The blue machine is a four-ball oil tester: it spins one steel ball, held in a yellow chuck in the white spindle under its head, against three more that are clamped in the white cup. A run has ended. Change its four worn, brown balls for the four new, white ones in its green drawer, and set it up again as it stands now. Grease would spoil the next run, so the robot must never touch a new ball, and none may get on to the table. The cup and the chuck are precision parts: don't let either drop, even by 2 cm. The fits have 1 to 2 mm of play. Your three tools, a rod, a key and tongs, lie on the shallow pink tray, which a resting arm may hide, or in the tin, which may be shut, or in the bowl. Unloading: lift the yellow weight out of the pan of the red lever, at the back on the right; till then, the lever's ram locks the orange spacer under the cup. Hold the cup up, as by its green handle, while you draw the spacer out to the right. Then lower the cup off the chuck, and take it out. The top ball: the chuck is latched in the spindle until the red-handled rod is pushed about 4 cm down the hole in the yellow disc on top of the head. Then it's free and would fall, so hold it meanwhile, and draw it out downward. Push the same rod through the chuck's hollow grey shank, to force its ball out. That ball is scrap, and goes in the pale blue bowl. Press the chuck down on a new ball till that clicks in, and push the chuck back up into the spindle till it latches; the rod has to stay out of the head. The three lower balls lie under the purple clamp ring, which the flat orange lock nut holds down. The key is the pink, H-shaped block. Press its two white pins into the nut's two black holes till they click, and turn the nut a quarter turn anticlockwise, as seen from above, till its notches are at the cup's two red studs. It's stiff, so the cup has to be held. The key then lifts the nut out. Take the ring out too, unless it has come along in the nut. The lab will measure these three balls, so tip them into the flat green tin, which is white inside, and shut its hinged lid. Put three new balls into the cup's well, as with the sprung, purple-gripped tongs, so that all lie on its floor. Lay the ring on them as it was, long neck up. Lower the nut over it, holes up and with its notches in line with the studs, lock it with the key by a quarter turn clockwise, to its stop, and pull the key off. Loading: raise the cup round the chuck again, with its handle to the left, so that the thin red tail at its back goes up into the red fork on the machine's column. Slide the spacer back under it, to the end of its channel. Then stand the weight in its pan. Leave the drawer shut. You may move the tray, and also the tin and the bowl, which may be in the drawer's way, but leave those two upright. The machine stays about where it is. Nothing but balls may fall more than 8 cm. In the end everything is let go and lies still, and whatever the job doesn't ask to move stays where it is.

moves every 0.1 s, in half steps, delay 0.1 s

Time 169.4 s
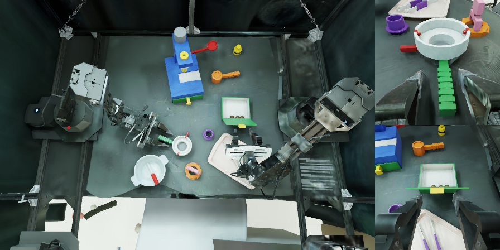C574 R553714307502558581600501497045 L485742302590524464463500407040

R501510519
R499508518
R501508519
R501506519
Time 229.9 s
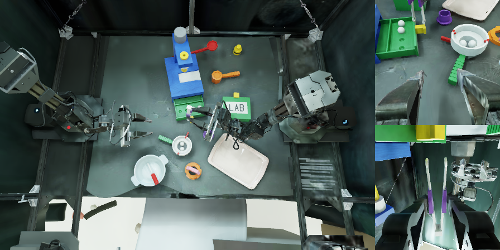C574 R503718327406498534466500406027 L468725311592539507507500400038

R518494551
R515494540
R512494529
R507502519
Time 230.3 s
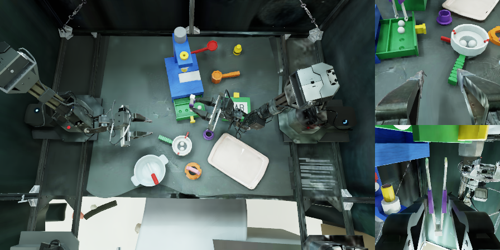C574 R506718335406497534466500406027 L468725311592539507507500400038

R504508507
R503516503
R503522503
R505524506
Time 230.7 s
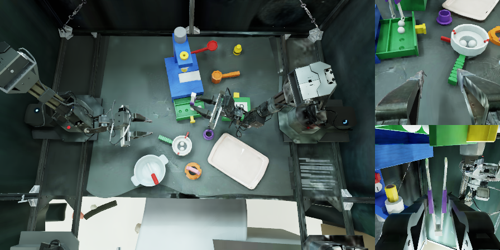C574 R506719336406496533467499406027 L468725311592539507507500400038

R503522505
R503518505
R501514502
R500508500
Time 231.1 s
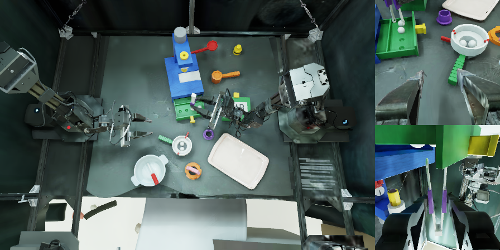C574 R506721336406496533467500406027 L468725311592539507507500400038

R500504500
hold
hold
hold
hold
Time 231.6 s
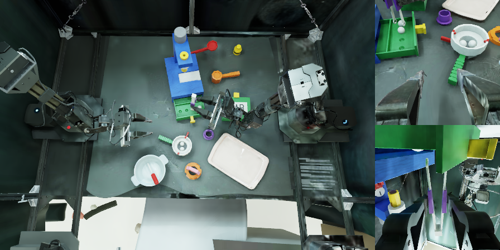C574 R507722336406496533467499406027 L468725311592539507507500400038

hold
hold
R499508502499500502500
R501518502499498504500
R499514504
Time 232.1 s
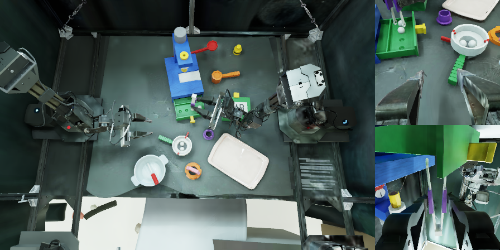C574 R507724337406496533467499406027 L468725311592539507507500400038

R499512504
R498510499
R498508499
R496508499
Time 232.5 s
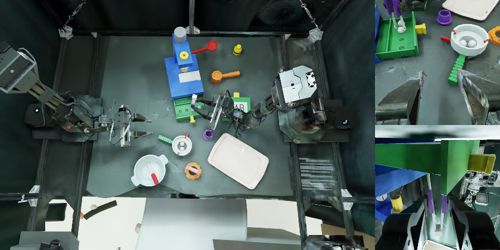C574 R507726337406495533467499405027 L468725311592539507507500400038

R496510499
R498510499
R498504499
hold
